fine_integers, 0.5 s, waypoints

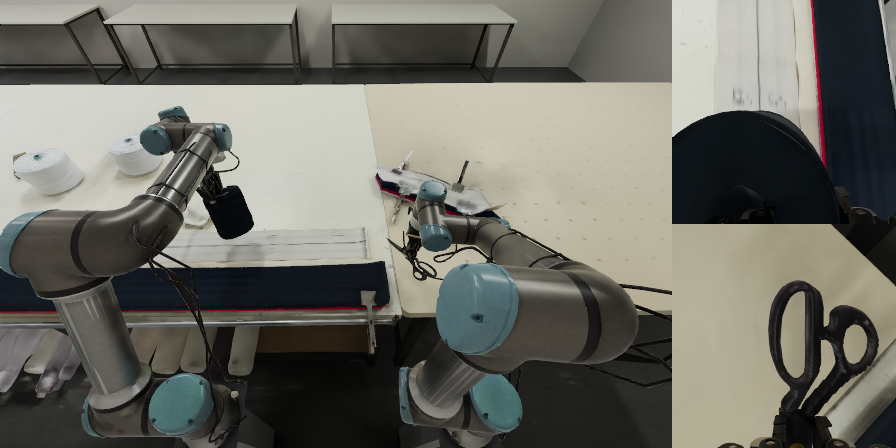R 463 -266 95, 0 0 -100, -68 74 0, 23. L 603 414 226, -27 -23 -93, -96 1 28, 41. Camera -123 8 940, 66 -1 -75, -1 -100 0
46334,-26590,9497,11398,-29252,-18,2250,60256,41393,22566,19871,-19389,-460,4060

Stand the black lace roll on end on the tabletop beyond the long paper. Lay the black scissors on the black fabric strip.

42160,-7657,9466,13897,-28179,-6,7,73499,40121,16430,22562,-21734,-25,160
